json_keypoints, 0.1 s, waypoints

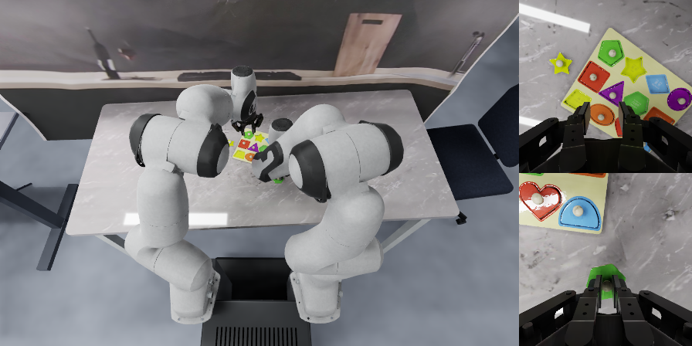R 390 -100 60, -2 0 -100, -22 -98 0, 12. L 575 25 125, 1 0 -100, 25 -97 0, 33. Camera -198 -43 1121, 49 2 -87, -1 -100 -2
{"right": {"points": [392.6, -100.1, 179.6, 393.2, -84.4, 59.6, 386.3, -115.4, 59.7]}, "left": {"points": [573.9, 25.2, 245.3, 582.3, -0.5, 125.3, 568.6, 51.2, 125.2]}}

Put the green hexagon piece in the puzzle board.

{"right": {"points": [420.1, -110.1, 189.6, 421.7, -100.3, 69.6, 417.6, -119.9, 69.6]}, "left": {"points": [516.8, 125.6, 275.3, 520.6, 99.3, 155.2, 511.5, 152.1, 155.4]}}
